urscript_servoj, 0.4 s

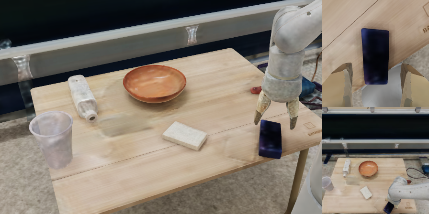R joints -18 35 52 122 -38 45 -83, 349 -141 68, 0 0 -100, -62 -78 0, 85. Camera -232 442 665, 75 -33 -58, -40 -92 0
servoj([-0.3100, 0.6070, 0.9007, 2.1226, -0.6588, 0.7824, -1.4515])
rq_move(93)

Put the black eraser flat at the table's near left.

servoj([-0.2990, 0.6546, 0.8915, 2.1297, -0.7274, 0.7607, -1.4028])
rq_move(94)
